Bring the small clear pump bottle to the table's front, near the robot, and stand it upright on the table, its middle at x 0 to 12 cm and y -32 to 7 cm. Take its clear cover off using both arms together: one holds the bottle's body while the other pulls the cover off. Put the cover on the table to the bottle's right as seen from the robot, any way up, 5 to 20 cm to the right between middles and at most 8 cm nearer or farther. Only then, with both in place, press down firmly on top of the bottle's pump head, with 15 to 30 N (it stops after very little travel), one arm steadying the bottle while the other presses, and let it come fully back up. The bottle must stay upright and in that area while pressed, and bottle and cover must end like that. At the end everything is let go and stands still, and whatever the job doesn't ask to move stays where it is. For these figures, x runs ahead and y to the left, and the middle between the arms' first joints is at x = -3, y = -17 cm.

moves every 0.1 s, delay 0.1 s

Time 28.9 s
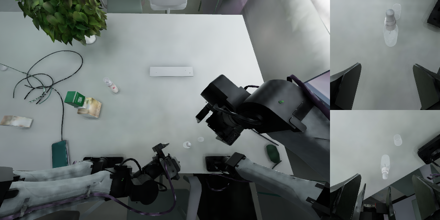C572 R547608268513598513572499431087 L514630243580535548550504413086

L506491500500500494500
L504494500500500496500
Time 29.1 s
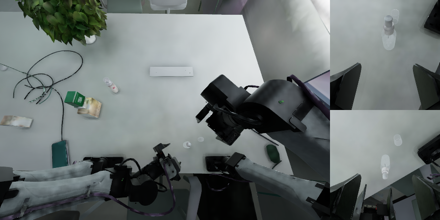C572 R547608268513598513572499431087 L515629243581533548550503413086

L502496500
hold
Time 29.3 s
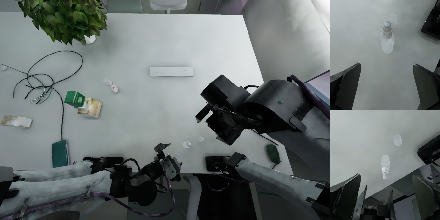C572 R547608268513598513572499431087 L516627243582531548550501413086

L499503500
L498503500
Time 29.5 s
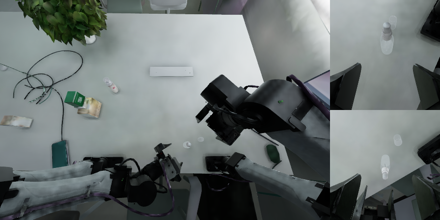C572 R547608268513598512572499431087 L516627243582531548550501413086

L498503500
L498503500
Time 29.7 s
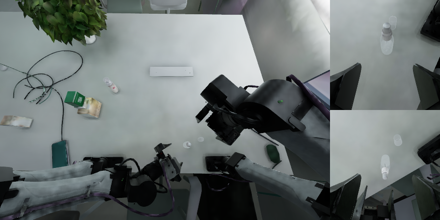C572 R547608268513598512572499431087 L516627243582531548550501414086

L498503500
L498503500
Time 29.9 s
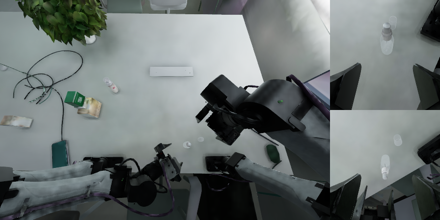C572 R547608268513598512572499431087 L516627243582531548550501414086

L498503500
L498503500
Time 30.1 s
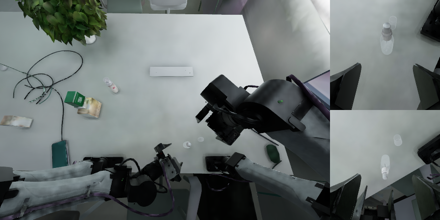C572 R547608268513598512572499431087 L516627243582531548550501414086

L498503500
L498503500
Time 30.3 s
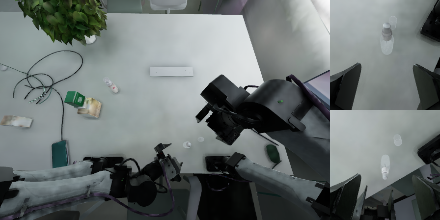C572 R547608268513598512572499431087 L516627243582531548550501414086

L499503500
L499503500
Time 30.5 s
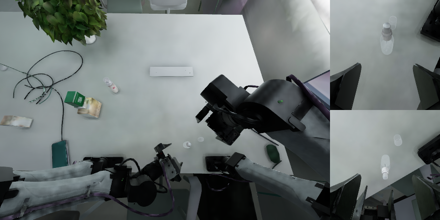C572 R547608268513598513572499431087 L516627243582531548550501414086

L499503500
L499503500
L499503500
L499503500
L499503500
L499503500
done
